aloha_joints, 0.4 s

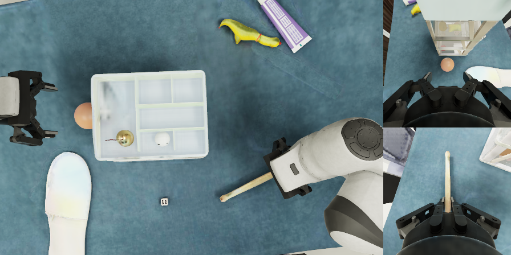R joints -93 62 76 -153 -71 126 -108, 342 -192 43, -14 23 -96, 94 35 -6, 14. L joints -19 18 32 -125 -44 123 91, 517 280 127, -3 -45 -89, -100 6 1, 85. Camera 375 2 998, 9 -1 -100, -10 -99 0
[-0.327, 0.319, 0.561, -2.189, -0.761, 2.154, 1.595, 1.00, -1.617, 1.085, 1.319, -2.671, -1.245, 2.203, -1.890, 0.17]

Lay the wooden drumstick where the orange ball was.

[-0.327, 0.319, 0.560, -2.189, -0.761, 2.154, 1.595, 1.00, -1.583, 1.101, 1.264, -2.658, -1.321, 2.262, -1.898, 0.00]
